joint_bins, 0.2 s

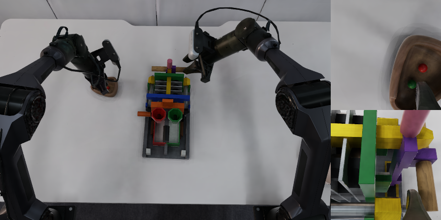R joints 12 129 -100 45 60 -97, 452 -74 134, 4 67 -74, 100 -6 0, 34. L joints -9 126 -88 -11 50 58, 434 205 70, 9 -16 -98, -87 -49 -1, 22. Camera -1 1 858, 38 0 -92, -1 -100 0

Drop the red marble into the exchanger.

128 128 128 128 128 128 88 128 129 128 128 128 128 53
